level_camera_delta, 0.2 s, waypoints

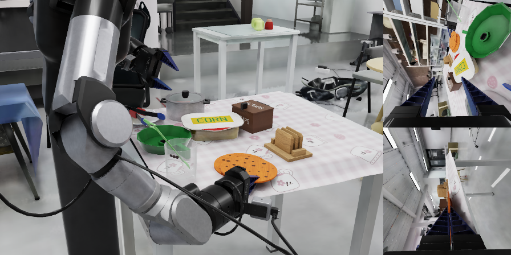R 158 483 849, 69 5 72, -3 100 -4, 4. L -64 325 1221, 68 32 -67, -33 94 11, 69. Camera 495, 0 37 93, 100 1 0

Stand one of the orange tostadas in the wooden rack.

R502467506497493494496 L500500500500500500501
